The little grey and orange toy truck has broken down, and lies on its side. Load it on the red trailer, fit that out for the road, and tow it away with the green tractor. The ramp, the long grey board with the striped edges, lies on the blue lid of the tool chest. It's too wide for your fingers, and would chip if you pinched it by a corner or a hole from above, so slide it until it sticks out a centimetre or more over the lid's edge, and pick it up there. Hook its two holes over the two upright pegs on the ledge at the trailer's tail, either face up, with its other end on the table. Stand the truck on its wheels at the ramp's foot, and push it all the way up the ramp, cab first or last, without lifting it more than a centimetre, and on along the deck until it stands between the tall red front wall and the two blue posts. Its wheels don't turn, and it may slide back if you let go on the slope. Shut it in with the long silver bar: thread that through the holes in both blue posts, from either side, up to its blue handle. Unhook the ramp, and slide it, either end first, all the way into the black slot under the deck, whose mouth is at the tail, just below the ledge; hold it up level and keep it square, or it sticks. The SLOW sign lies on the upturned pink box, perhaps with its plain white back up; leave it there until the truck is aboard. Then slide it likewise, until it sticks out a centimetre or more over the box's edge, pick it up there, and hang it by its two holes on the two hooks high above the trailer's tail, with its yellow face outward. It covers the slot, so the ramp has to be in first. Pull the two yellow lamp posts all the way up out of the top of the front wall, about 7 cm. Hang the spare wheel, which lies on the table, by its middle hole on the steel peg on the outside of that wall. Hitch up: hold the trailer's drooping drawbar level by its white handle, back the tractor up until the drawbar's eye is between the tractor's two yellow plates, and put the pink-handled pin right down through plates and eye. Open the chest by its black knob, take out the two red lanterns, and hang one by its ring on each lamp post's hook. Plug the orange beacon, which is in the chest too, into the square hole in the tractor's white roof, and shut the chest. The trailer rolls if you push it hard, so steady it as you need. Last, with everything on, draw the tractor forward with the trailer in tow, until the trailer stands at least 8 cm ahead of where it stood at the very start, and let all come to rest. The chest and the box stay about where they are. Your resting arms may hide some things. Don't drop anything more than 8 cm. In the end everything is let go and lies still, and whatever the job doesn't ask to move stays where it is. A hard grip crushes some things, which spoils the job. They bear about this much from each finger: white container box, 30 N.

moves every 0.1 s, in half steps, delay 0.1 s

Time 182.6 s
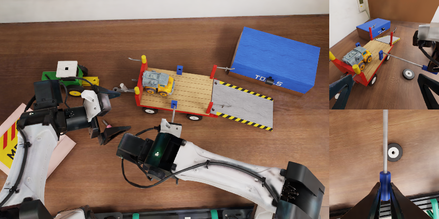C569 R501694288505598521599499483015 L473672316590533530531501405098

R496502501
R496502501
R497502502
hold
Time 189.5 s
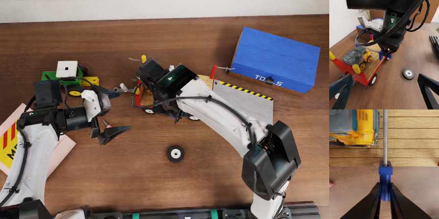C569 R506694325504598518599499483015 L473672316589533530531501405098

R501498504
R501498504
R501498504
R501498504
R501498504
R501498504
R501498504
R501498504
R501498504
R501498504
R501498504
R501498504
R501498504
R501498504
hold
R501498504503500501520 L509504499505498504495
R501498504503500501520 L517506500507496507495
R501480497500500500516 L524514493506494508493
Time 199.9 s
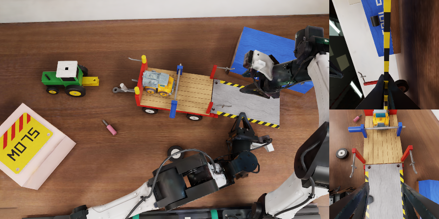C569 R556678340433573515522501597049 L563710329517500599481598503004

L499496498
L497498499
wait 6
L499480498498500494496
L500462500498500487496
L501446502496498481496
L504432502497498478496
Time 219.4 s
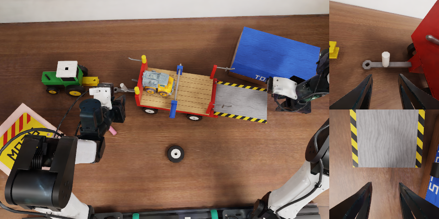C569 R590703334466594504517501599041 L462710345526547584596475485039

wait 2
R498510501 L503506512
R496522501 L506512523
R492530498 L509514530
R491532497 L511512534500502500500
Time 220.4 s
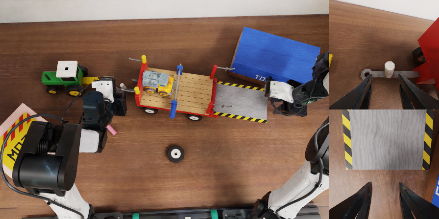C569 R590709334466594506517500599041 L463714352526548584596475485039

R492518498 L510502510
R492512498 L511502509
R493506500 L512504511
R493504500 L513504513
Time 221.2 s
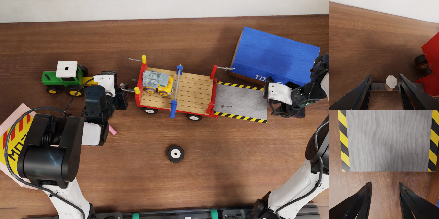C569 R590711333466594505518501598041 L464714357526547584595474485039

R494502502 L511504498
L512504497
L512504497
L508502497499500503495
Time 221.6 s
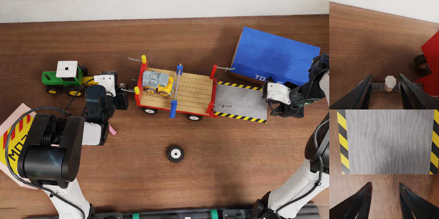C569 R589711333466594505518502598041 L465714356527547584595474484039

L502502499499500503495
L500502500499498503493
L500500500501500502493
L500500500500500500493
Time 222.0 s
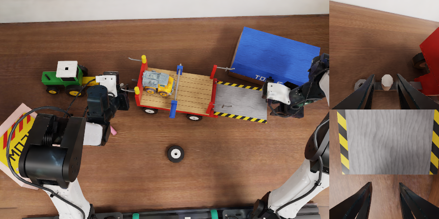C569 R589711333466594505518502598041 L465714356527548584595475484029

L500500500500500500493
L498500501500500500493
L498500501500500500493
L500500500500500500493
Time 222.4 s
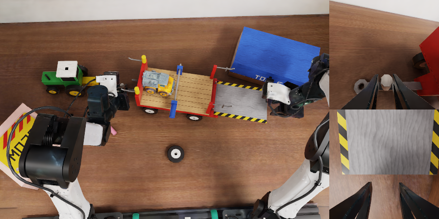C569 R589711333466594505518502598041 L465714356526548584595475484020

L500500500500500500493
L500500500500500500493
L497500499500500500494
L497500499500500500495
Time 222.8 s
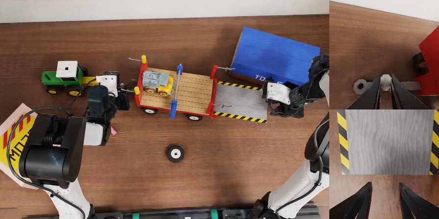C569 R589711333466594505518502598041 L465714356527548584595475484014

L497500499500500500495
L498500501500500500506
hold
hold
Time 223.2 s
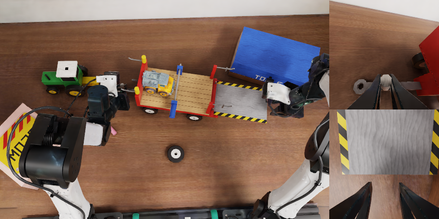C569 R589711333466594505518502598041 L465714356527548584595475484014

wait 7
R489500502
R479500505
R468498503
R464496500
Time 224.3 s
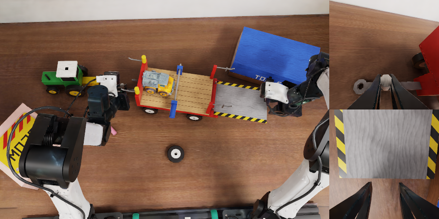C569 R586712335466594505516501599041 L465714356527548584595475484014

R461490500
R450484501
R432480503499500503500
R424478506501500502500
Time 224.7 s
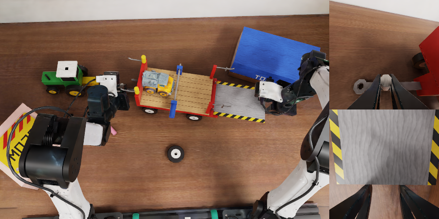C569 R581712335468595502516503599041 L465714356527548584595475484014

R430478507502504496500
R435478508502506492500
R437480507501508487500
R441484506500508486500
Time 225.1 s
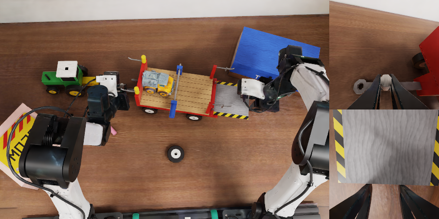C569 R568711338470595502513502599041 L465714356527548584595475484014

R445484504501510484500
R448484506500510483500
R456480506502510482500
R462476509501510480500
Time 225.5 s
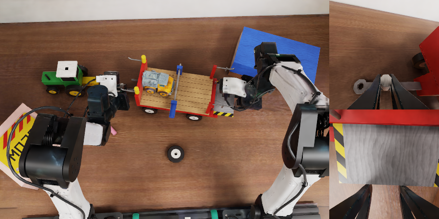C569 R557712338477597500513503599041 L465714356527548584595475484014

R469470514501510477500
R470466520505508475500
R486476519505508482500
R490486514504508485500
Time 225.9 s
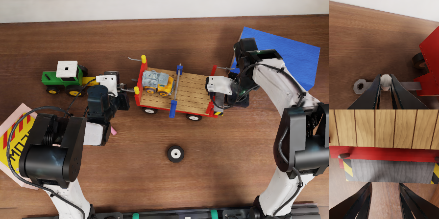C569 R550708339486599501514501599041 L465714356527548584595475484014

R493490512501508487500
R493492512500506490500
R492494513502506492500
R491496511501506494500
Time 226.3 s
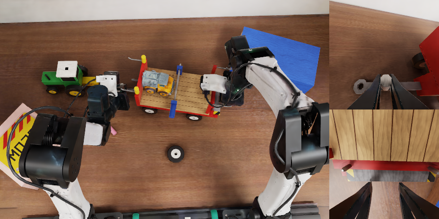C569 R548707340489599501515501599041 L465714356527548584595475484014

R488496511501504494500
R485498510
R485500510
R487500509
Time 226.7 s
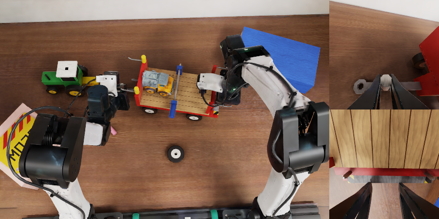C569 R546707340491600502516500599041 L465714356527548584595475484014

R491502508
R495502506
R499502506
R499502506
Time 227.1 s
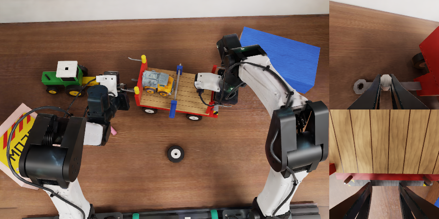C569 R544707341491600502517500599041 L465714356527548584595475484014

R499502506
R501502504
R501502504
hold
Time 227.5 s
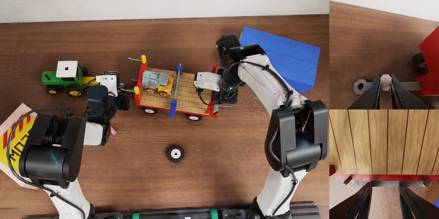C569 R544707341491600501517500599040 L465714356527548584595475484014

hold
hold
hold
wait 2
R519500496 L499500498500500500526
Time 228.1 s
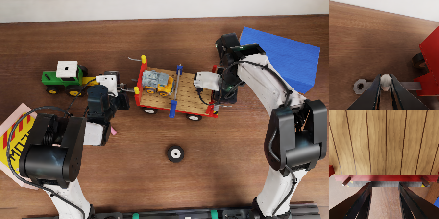C569 R544707341492600501517500598040 L465714356527548584595475484014

R537500494 L500500500500500500526
R548488492501500502500 L494488477500500500514
R551476489501500504500 L486476459
R559452484501500509500 L479466441500498500500
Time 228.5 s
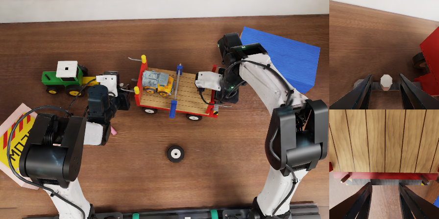C569 R547707342491600501518500598040 L465715355527549583595475484039

R555428482503498512500 L473454436500496500500
R539420490510496515500 L476462451
R516400501521492517500 L473468458497494499500
R498386501526488516500 L466474458492492498500
